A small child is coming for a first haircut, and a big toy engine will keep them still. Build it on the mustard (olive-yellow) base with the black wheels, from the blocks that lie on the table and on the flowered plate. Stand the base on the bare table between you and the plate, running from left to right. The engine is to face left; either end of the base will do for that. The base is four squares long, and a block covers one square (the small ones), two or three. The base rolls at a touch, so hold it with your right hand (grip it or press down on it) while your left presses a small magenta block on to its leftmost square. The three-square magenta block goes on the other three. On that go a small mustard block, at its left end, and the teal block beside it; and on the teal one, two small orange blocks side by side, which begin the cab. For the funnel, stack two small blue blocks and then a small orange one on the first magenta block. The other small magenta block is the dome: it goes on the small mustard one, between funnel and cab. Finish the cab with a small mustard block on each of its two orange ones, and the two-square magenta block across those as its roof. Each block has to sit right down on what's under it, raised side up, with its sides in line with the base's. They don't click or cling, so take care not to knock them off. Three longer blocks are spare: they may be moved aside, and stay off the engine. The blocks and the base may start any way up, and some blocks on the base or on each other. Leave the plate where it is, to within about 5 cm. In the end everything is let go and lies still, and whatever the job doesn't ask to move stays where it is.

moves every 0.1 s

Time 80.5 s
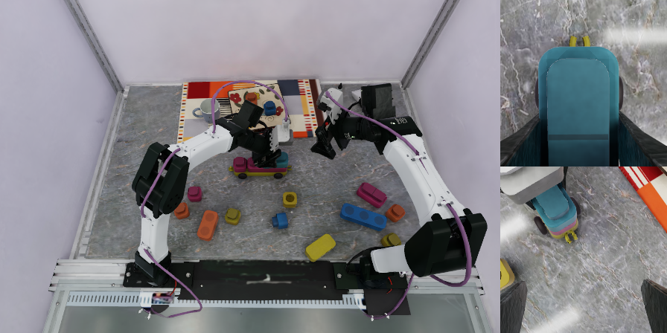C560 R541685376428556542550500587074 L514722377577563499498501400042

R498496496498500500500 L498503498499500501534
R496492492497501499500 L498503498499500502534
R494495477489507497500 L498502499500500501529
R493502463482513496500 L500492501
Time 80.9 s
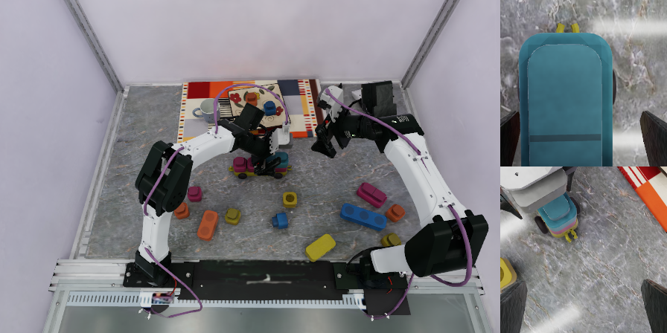C560 R540683375430558541552501585074 L513727376575566496498496400075

R493515442473522493500 L502479505506500497500
R497521429468531490500 L502473504507500496500
R506529428468545486500 L502462504509500494500
R515537432467556482500 L502450505512500493500
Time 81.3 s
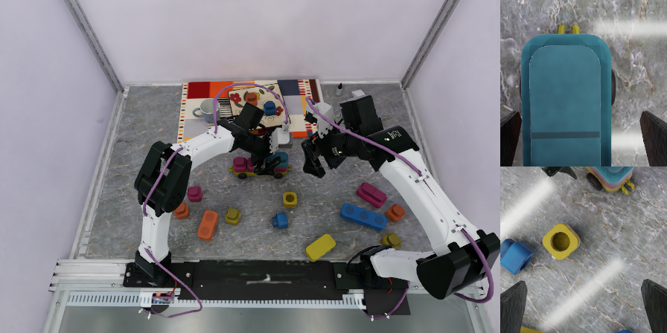C560 R536686355445573539570515570074 L513724376576565497498497400075

R517534453477564482500 L486443504509491498500
R516527471487570483500 L469443503506481503500
R497527492500563487500 L440454499499471511500
R478530507509555491500 L417467495494464516500
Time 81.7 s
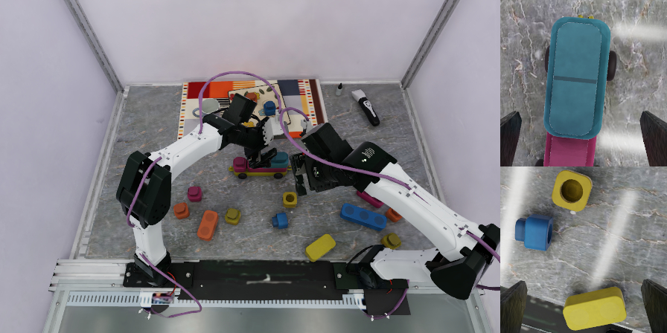C560 R533693343479586547596509527074 L505710376573567511513503401075

R474541517512541493500 L405479494492466517500
R476548521513530495500 L403488492491470516500
R489545522511522498500 L416493492493478513500
R495539519510515499500 L429494491495485509500
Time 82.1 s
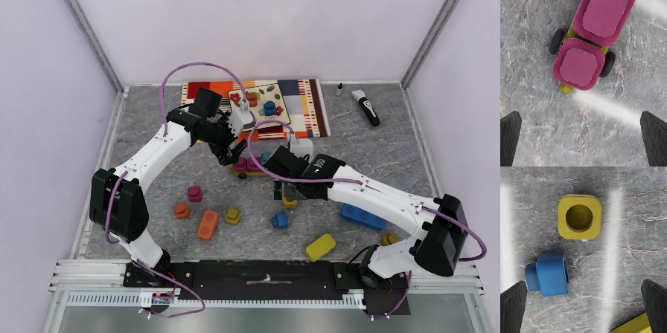C560 R526707346498584554600501502074 L479705375558578525542499409075

R498527515508510500500 L448495491497491506500
R500520513507507499500 L461494492499496504500
R502515510506505499500 L475493495501499503500
R503515508505504498500 L483493496503501502500
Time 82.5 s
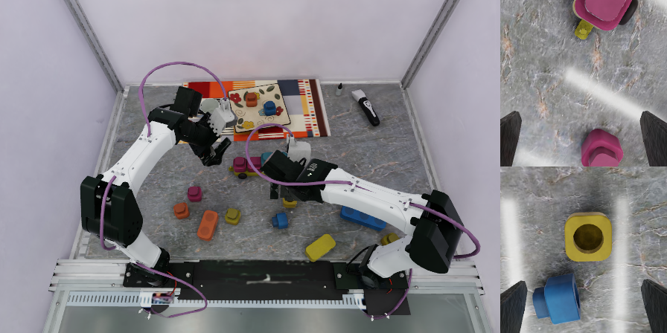C560 R524712348499582557600503498074 L467704373553581526549496413075

R506516506504504497500 L488493497503502501500
R507515505503504496500 L490492498504502501500
R508513505503504496500 L492492498504501500500
R509511504503504496500 L495492499504502500500
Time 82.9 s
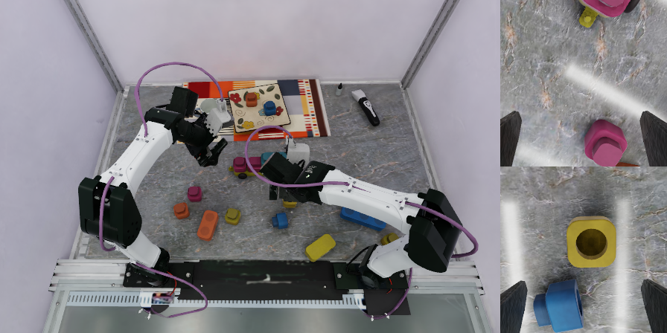C560 R524715349499582557600503498074 L465704373552582526549497413075

R509509503503504496500 L497492499504502500500
R509508503503504496500 L498492499504502499500
R509507503502504496500 L499492500504502499500
R509507503502504496500 L499492500504502499500
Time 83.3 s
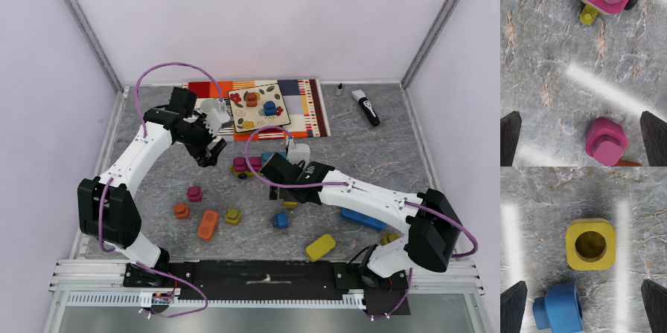C560 R524715349500582558600503497074 L464704373552581527549497413075

R508507502502503496500 L499493500503502499500
R506505501501502497500 L500496500
R503502501
hold
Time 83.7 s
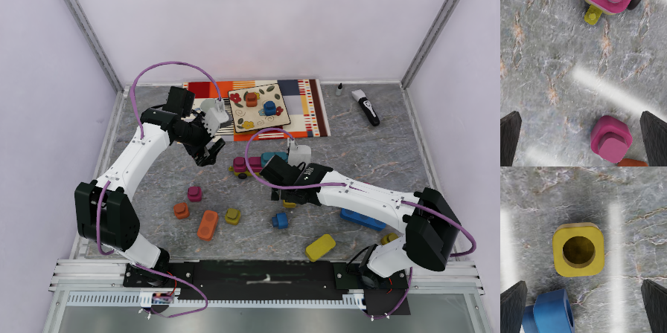C560 R526717350504581559600500495074 L463702373552581528548500412075

L502501499
L502501499
hold
hold
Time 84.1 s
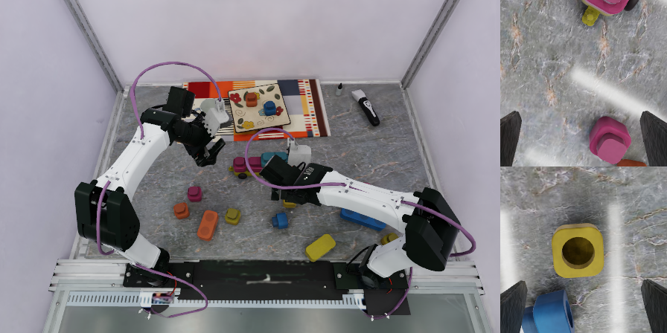C560 R526717350504581559600499494074 L464702373553580528548499412075

hold
R499504501500498501500
R498509502500497501500
R497521503500495501500
R497528503500493500500
R496528504499493500500
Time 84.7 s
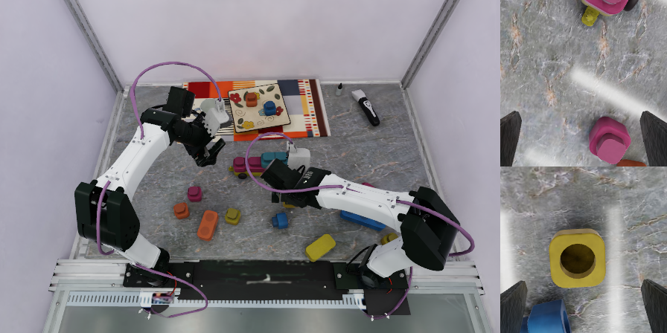C560 R527723350503580560600499496074 L464702373553580528547499412075

R494524504499494501500
R492519504500495503500
R492517502500495503500
R493515501499496502500
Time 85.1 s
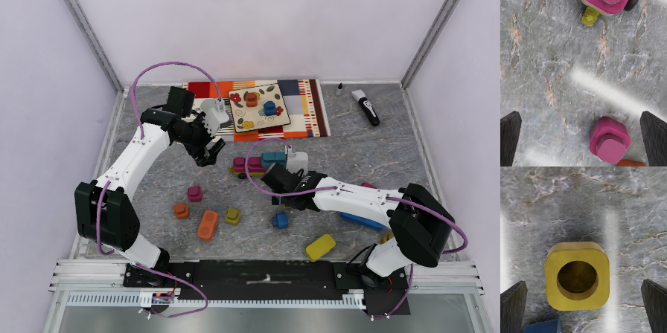C560 R526728352502580560600498498074 L464702373553580528547499412075

R494511500498496502500
R494510500498497502500
R496510499498497502500
R496512498498497502500
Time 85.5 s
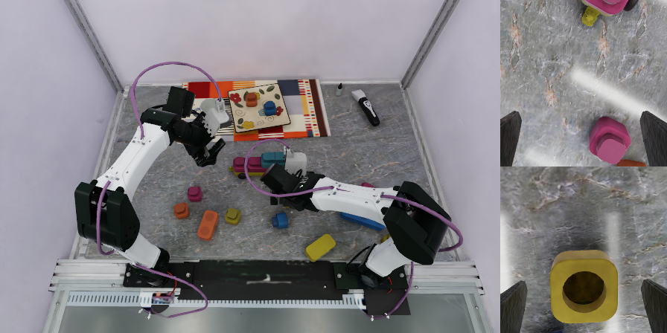C560 R526731353502579561600499499074 L464702373553580528547499412075

R497512497498497501500
R497511497498497501500
R497507498498497502500
R497505497498496502500
